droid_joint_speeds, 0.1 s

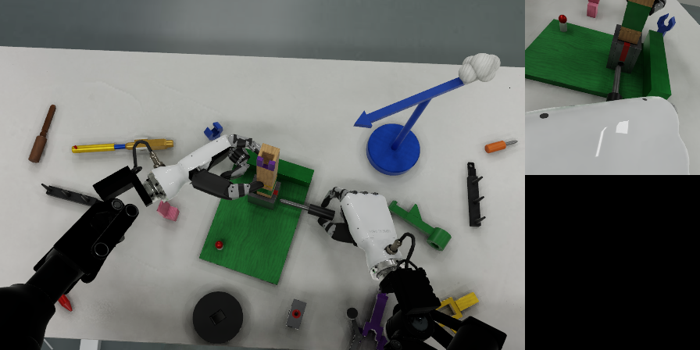R joints 36 -25 16 94 -101 -24 -36, 420 -82 25, 21 81 -55, 97 -11 20, 18, tips -42 132 183, -43 172 195, -48 131 147, -67 136 137, -87 143 129. L joints -48 14 -19 -42 45 -16 -37, 449 22 138, -26 -96 13, 96 -26 -1, 26, tips 17 111 196, 17 171 199, 28 130 154, 49 134 148, 71 139 144. Camera 195 9 956, 30 2 -96, 6 -100 0

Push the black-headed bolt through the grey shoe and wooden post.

[0.01, 0.06, -0.01, -0.01, 0.00, 0.02, -0.04, 1.00, 0.000, 0.000, 0.000, 0.000, 0.000, 0.000, 0.000, 0.000, 0.000, 0.000, 0.000, 0.000, 0.000, 0.000, 0.000, -0.02, -0.02, 0.02, 0.07, 0.03, -0.02, -0.04, 1.00, 0.000, 0.000, 0.000, 0.000, 0.000, 0.000, 0.000, 0.000, 0.000, 0.000, 0.000, 0.000, 0.000, 0.000, 0.000]
